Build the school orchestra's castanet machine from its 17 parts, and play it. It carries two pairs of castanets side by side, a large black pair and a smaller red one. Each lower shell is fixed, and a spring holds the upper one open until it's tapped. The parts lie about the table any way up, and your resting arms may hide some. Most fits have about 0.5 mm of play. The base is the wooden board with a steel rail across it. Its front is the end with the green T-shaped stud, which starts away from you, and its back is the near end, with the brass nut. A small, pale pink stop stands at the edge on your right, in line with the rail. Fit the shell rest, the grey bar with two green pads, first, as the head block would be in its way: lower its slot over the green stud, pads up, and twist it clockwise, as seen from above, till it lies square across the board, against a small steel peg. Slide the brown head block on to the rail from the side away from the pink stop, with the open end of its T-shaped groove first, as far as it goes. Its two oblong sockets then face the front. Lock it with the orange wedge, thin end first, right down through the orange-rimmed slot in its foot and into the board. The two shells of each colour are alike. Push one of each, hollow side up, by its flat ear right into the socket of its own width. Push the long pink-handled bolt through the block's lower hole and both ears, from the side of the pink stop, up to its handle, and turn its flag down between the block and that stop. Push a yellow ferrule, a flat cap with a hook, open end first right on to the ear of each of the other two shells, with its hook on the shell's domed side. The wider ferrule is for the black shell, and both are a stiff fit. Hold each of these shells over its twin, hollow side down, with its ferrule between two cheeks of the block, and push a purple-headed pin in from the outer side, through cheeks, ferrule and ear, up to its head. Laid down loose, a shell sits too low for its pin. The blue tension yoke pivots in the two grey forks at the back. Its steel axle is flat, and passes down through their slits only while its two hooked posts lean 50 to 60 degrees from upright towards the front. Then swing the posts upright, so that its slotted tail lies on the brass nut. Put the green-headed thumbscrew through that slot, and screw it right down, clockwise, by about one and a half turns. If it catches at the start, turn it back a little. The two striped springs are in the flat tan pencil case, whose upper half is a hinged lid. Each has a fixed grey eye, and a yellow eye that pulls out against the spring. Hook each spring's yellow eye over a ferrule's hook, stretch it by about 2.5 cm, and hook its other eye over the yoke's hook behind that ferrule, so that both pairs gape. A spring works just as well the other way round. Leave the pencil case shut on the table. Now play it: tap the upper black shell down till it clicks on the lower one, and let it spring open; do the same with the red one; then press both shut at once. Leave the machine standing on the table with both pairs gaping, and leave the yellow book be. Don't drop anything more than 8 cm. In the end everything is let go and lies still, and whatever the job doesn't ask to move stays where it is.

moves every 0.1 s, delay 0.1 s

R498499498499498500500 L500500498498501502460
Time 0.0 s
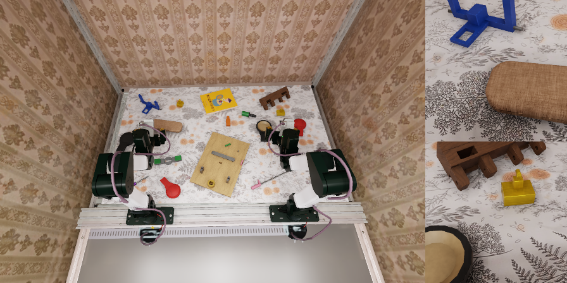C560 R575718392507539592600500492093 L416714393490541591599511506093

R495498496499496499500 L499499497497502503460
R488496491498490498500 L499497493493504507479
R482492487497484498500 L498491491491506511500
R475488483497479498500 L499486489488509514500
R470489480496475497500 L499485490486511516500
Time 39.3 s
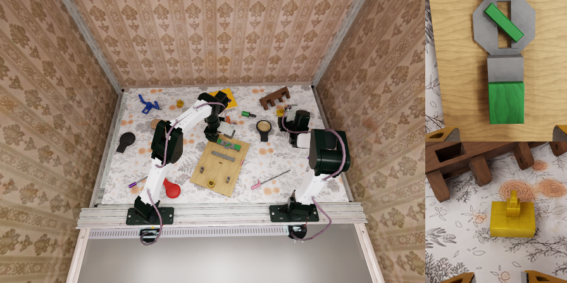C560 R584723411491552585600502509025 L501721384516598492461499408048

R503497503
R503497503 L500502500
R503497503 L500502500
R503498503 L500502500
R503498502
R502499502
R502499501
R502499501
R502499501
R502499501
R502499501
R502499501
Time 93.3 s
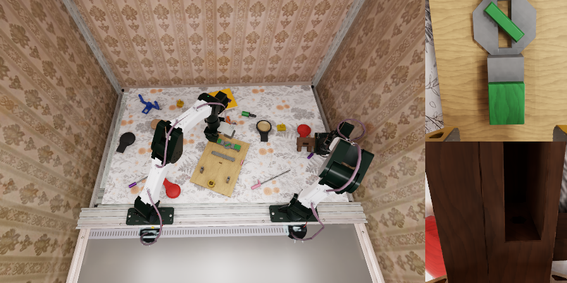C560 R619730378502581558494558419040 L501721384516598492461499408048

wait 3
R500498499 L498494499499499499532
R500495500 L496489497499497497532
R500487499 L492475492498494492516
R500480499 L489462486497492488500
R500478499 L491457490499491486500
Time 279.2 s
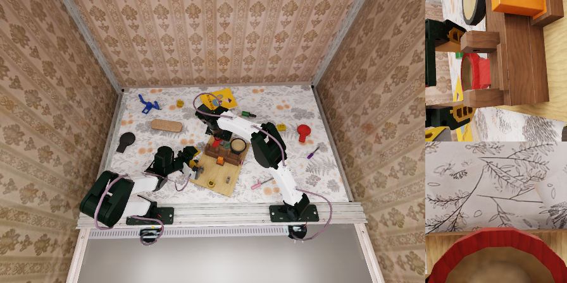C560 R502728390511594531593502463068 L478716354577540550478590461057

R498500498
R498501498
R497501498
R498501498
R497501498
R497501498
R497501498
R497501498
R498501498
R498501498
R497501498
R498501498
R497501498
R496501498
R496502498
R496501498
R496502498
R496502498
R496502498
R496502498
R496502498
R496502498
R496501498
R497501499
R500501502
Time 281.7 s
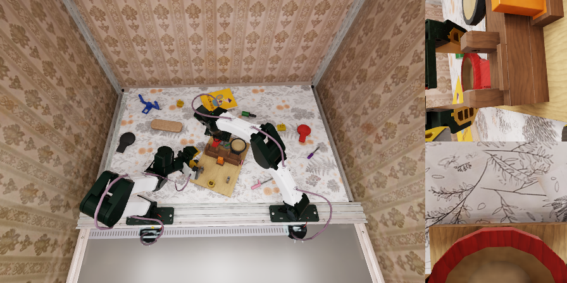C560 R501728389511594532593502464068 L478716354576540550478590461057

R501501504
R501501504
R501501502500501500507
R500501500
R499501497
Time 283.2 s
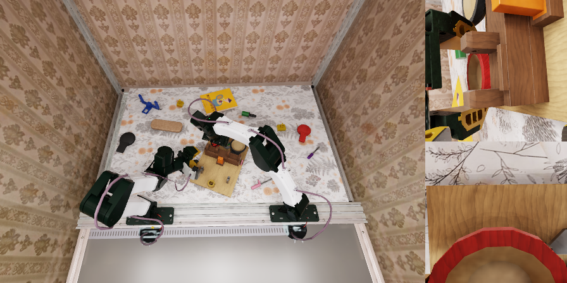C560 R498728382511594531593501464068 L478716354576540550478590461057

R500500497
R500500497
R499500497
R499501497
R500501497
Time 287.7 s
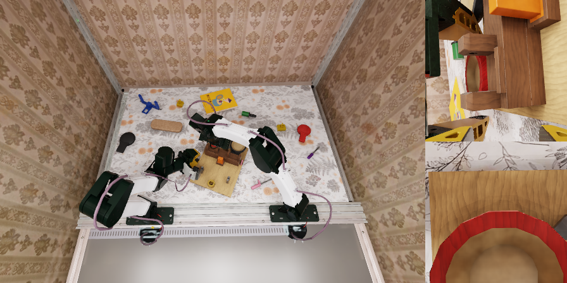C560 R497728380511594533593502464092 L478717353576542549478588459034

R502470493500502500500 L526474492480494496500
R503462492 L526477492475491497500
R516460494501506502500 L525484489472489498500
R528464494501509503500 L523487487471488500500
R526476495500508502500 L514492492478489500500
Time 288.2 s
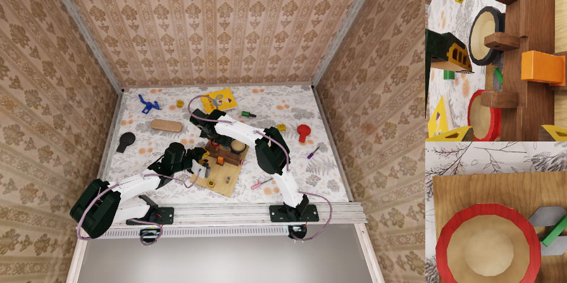C560 R500717379510594533592504461092 L490708349577549541483578440034

R534488497499509501500 L512492494480489500500
R538496500498510501500 L513493494481489501500
R542498500498511501500 L518490492481490501500
R541492504501512504500 L521488492482490501500
R539488505502511505500 L520491492482489501500
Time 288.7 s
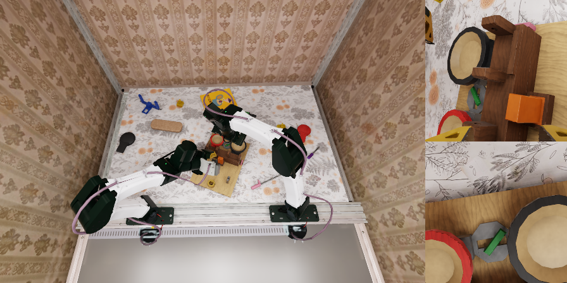C560 R515710377513594531586505450092 L497705345573558535489562422034

R536488505503511506500 L519493492482488502500
R535489507504511506500 L520493491482488502500
R535491507503511505500 L521492491482487502500
R534492508503510505500 L521492491483487502500
R534491508504510505500 L521494491483487503500
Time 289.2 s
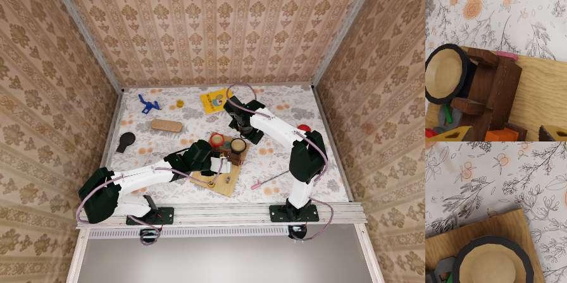C560 R533705378513594530577509437092 L506703341569566530496544410034

R536491507504510505500 L522495490484486504500
R535490507504509505500 L522496490484486504500
R535490509504509505500 L525497488484485505500
R535490509504508505500 L526499487483483506500
R527494508503506504500 L522499489486485505500
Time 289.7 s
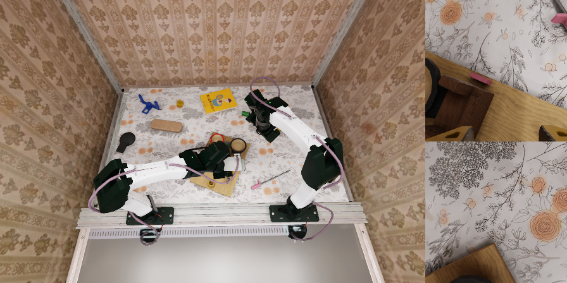C560 R550699379514594531564516425092 L517703337562575524506526404034

R519496508503503503500 L523502487487483506500
R512498507502501502500 L526505486486481507500
R506500507 L522503489489484506500
R502501507 L523506488490483506500
R499502507 L522509488491481507500
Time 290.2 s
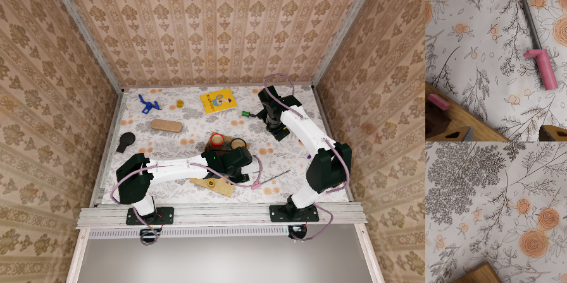C560 R558697379513594532557519420092 L529705331553582521520511403034

R498502507 L524508489492483507500
R499502507 L524513490493484506500
R499502507 L520514494494485505500
R499502507 L520513496495486505500
R499502507 L514509497497490504500
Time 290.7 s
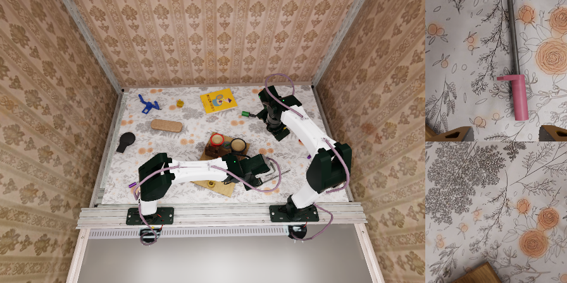C560 R558697379513594532558519421092 L540711328544587520536503407034

R499501507 L512505500498493502500
R499502506 L510504503499495501500
R498502505 L512504504500497500500
R498502504 L511505504
R498502504 L511503504500498500500
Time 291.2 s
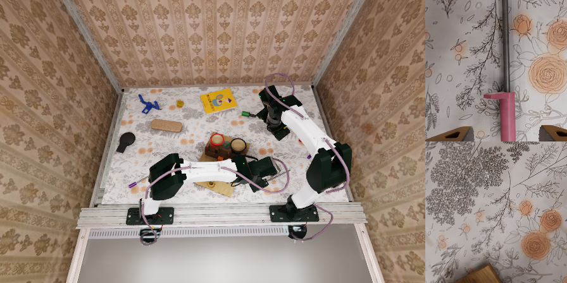C560 R558697380513594533559520421092 L544715327542589520541501409034

R498502504 L512500505
R499502504 L513498506500498498500
R499502503 L512499506500499497500
R498502503 L513500506499499497500
R499502503 L512499504
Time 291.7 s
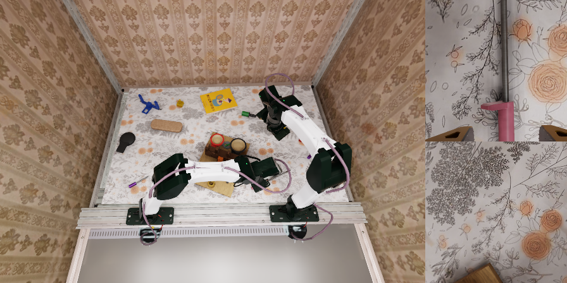C560 R558697380513594533559520421092 L546717328541589520541501409034

R499501504 L511497503
R498502503 L509496503
R499501504 L509495503
R499501504 L508495503
R498502504 L508495503
R499501504 L508495503
R498501504 L508495503
R498502504 L508495503
R499501504 L508495503
R499501504 L507496502
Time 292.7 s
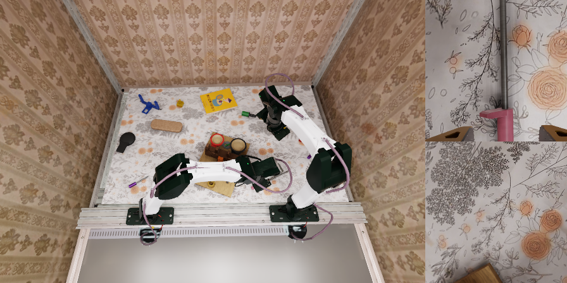C560 R558697380512594533559520421092 L548717328542588520541501409034

R498502503 L504499501
R498502503
R499502504
R499501504
R499501503
R499502503 L502505500
R499502504 L504508502
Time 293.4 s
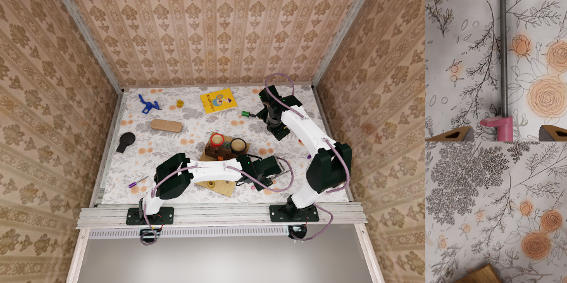C560 R558697380512594533559520421092 L549717329543588520542500409034

R499501504 L508516505
R499501504 L511523507
R499501503 L514526508
R499501503 L514525507
R499501504 L513517506
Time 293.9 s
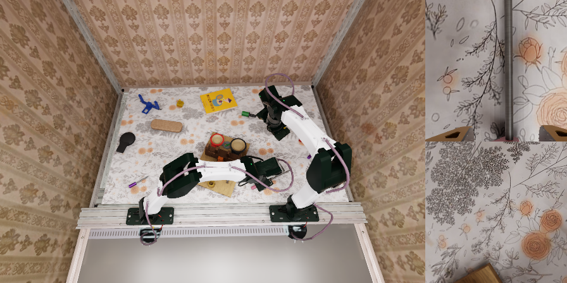C560 R558697380512594533559520421092 L552726331541589519543500409034

R499501504 L512511505502501498500
R499501504 L512508504502502497500
R499501503 L511507504502502498500
R498501504 L507505502
R499501503 L505505502
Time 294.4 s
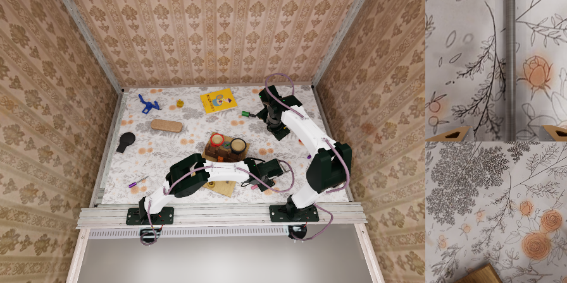C560 R558697380512594533559520422092 L555732332543588520543499410034

R499501503 L504504502
R498501503 L504505502
R499501503 L504506502
R499501503 L504506502
R499501503 L504505502
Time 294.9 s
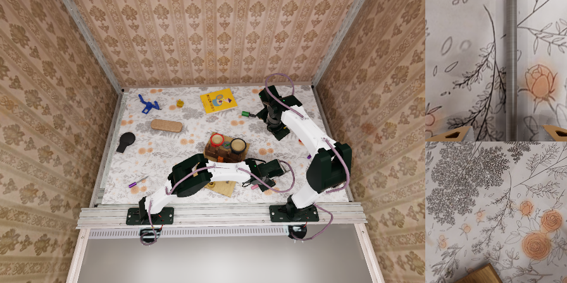C560 R558697380512594533559520422092 L556734333543588520543499410034

R499501503 L504503502
R499501503 L503502501
R499501503 L502501501
R499502502
R499502502
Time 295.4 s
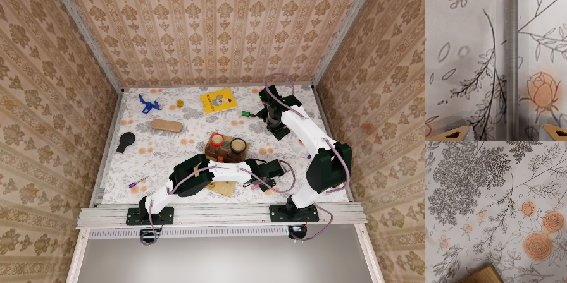C560 R558697380512593533559520422092 L557735333543588520543499410034

R499502501
R500502501
R500502501
R500502501
hold
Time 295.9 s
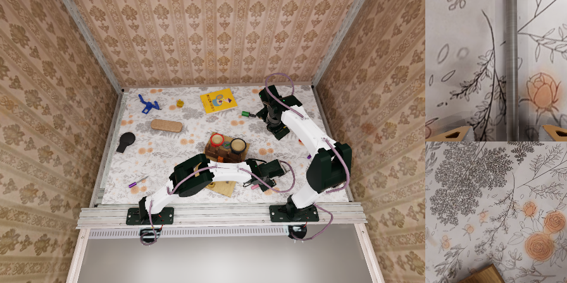C560 R558697381512593534559521422092 L558735334543588520542500409034

R499502500
R499502500
R499502500
R499502500
R500502500 L500500500500500500466
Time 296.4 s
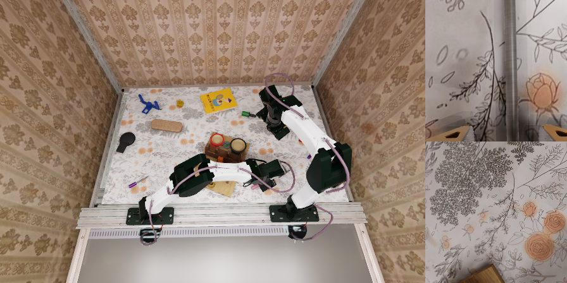C560 R558697381512593534559521422092 L558735334543588520541500409034

R499502500 L500500500500500500466
L500500500500499500487
R500502500 L500500500500499500495
R500502500 L500500500500499500495
R499502500 L500500500500499500495
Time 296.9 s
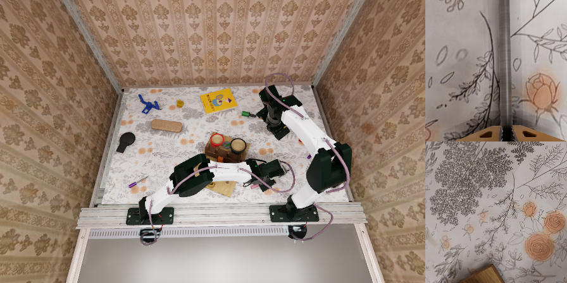C560 R558697381512593534559521422092 L558735334543588520541500409005

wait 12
L499497500
L499493500
L498485500
L497478500500499499495
L493471501499496496495
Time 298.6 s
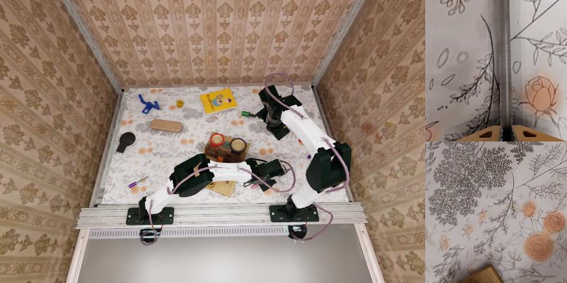C560 R558697381512594533559520422092 L558735334544588520542500409005

L489464503499493493495
L483458505499488488495
L479453508499484484495
L480453511499481480495
L482454515499479478495
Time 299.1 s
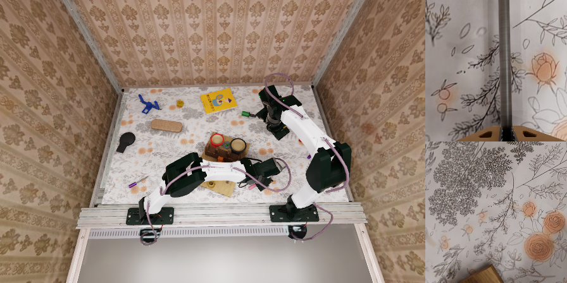C560 R558697381512594533559520422092 L552729333546586521551494414005

L482455516499478477495
L482456517500477476495
L482454517500478475495
L482454517499478475495
L482453517499478474495
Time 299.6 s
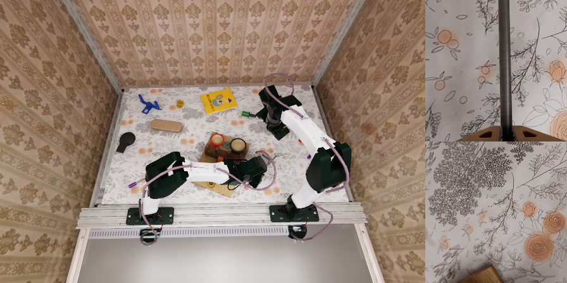C560 R558697381512594533559520422092 L543721336557577530567478429005

L481454517499478474495
L480455516498479474495
L479455516498479473495
R499499498501500502495 L478455517498480473495
R498498496502500504495 L477456517498480473495
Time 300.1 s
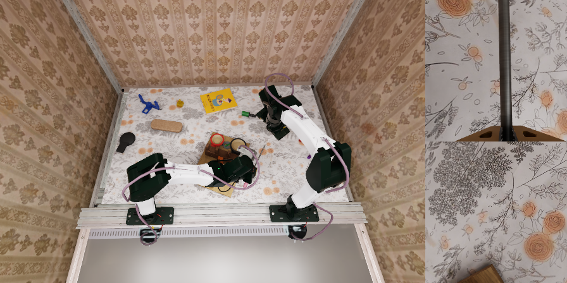C560 R558697381512594533559520422091 L535712339566564540574457448005

R494497490503499510494 L477456516497481472495
R490494484505499516494 L476456515497481472495
R487486479509498522494 L476456515497482472495
R485480478512498526494 L475456515497482471495
R482480479513496527494 L474457515496483471495
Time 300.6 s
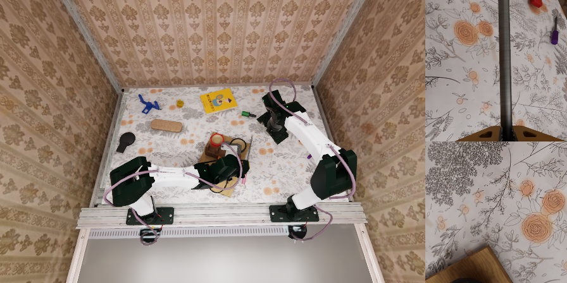C560 R556699375500594534557528423081 L528703342571549550568435467005

R480482480512495528494 L473458514496483471495
R478483481512494528494 L473458513496484471495
R478482480512493529494 L472458512496484470495
R477481480513491528494 L471458512496485470495
R476479479514490528494 L470459513496485470495
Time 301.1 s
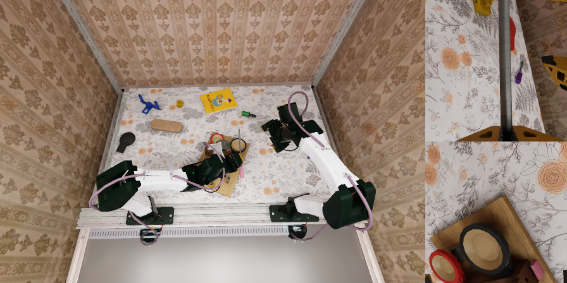C560 R552696364471586543548552429070 L520695345574533559551415484005

R475478479515488528494 L470459512496486470495
R475477478515487527494 L469460512496487469495
R475476478516485527494 L469461511496488469495
R475476477516484526494 L468461510496488469495
R476476475517483525494 L469462508496489470495
